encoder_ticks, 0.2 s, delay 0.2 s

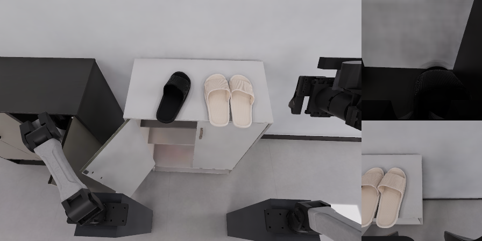R joints 8 66 73 -49 6 5, 298 -305 211, 74 0 -68, 0 -100 0, 73. L joints 40 172 92 66 42 6, 505 611 -218, 98 -5 -18, -3 -100 7, 24. Camera -33 37 736, 46 3 -89, 4 -100 -1
2135,2804,2875,1489,2114,2109,73,2503,4007,3089,2801,2523,2115,24

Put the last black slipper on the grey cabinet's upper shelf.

2135,2804,2875,1489,2114,2109,74,2572,3934,2927,2889,2625,2150,24
